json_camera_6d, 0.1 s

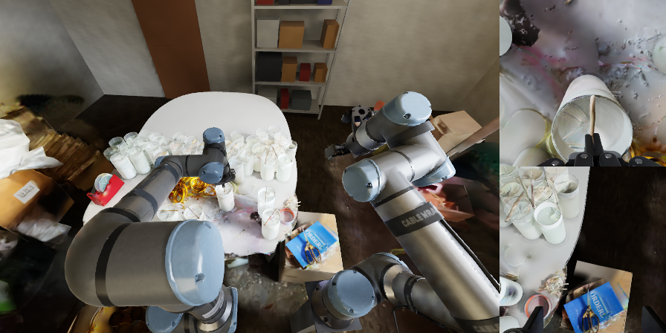R 325 -36 712, -2 28 96, 100 -9 4, 88. L -126 86 942, 0 63 78, -93 28 -22, 4. Camera 925, -2 -68 -73
{"right": {"position": [0.325, -0.036, 0.712], "rotation": [-0.097, -0.957, 0.273, 0.995, -0.088, 0.043], "gripper": 0.088}, "left": {"position": [-0.126, 0.086, 0.942], "rotation": [0.357, 0.727, -0.587, -0.934, 0.281, -0.220], "gripper": 0.004}}

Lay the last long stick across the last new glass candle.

{"right": {"position": [0.325, -0.036, 0.712], "rotation": [-0.097, -0.957, 0.273, 0.995, -0.088, 0.043], "gripper": 0.088}, "left": {"position": [-0.126, 0.088, 0.946], "rotation": [0.357, 0.727, -0.587, -0.934, 0.281, -0.220], "gripper": 0.000}}
